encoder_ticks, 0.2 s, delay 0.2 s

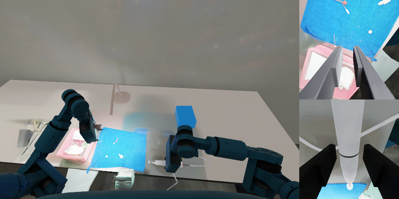R joints 141 -88 10 91 51 -89 -1, 371 -89 24, 2 14 -99, -99 10 0, 38. L joints -116 -91 125 -106 -20 124 25, 467 284 114, 2 -5 -100, -94 -35 0, 15. Torso joints 317. Base. Camera 61 -1 770, 73 0 -69, 0 -100 -1
3654,1052,2160,3085,2630,1041,2034,38,724,1014,3476,844,1826,3460,2328,15,317,0,0,2048

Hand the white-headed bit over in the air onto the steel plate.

3669,1052,2175,3108,2645,1010,2045,38,724,1014,3476,844,1826,3460,2328,13,317,0,0,2048
